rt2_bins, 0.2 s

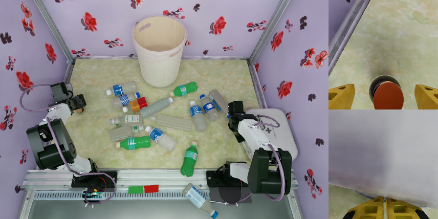R 197 -400 61, 13 -53 -84, -97 -24 0, 0. L 364 447 88, 60 23 -77, 36 -93 0, 61. Camera -165 0 946, 49 -1 -87, -1 -100 1

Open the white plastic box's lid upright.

0 128 127 138 129 128 129 255 128 128 128 128 128 128 91
